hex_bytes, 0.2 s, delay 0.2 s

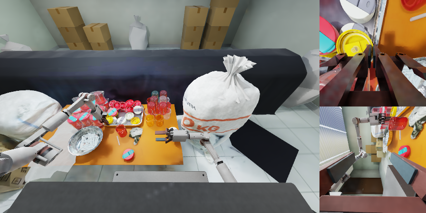R -30 621 328, -100 1 0, 1 100 0, 77. L -460 783 541, 14 99 2, 17 0 -98, 3. Base. Camera 842, 0 73 68, 100 0 0

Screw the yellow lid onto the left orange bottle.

8008008008008008000007DA7F37AD7CD7DF7EDFFF800800800
